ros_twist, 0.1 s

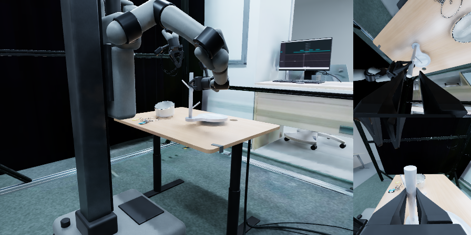R 394 -41 226, -3 100 -9, 100 3 -1, 20. L 350 11 322, 9 -24 -97, 56 81 -15, 34. Camera -503 -929 316, 65 73 -21, 75 -67 0

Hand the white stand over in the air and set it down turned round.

right_twist: {linear: {x: 0.080, y: -0.011, z: -0.007}, angular: {x: 0.00, y: 0.00, z: -0.74}}
right_gripper: {position: 0.000}
left_twist: {linear: {x: 0.007, y: 0.077, z: -0.015}, angular: {x: -0.07, y: 0.22, z: 0.63}}
left_gripper: {position: 0.036}
